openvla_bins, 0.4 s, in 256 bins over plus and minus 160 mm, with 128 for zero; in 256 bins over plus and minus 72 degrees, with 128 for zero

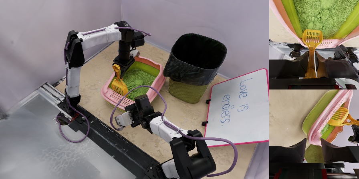R 23 97 1006, -35 -4 94, -34 -92 -17, 53. L -78 -76 1038, -7 70 71, 86 40 -31, 24. Camera 938, 0 -63 -78

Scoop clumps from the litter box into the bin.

127 128 128 128 128 128 131 135 122 140 131 129 126 1
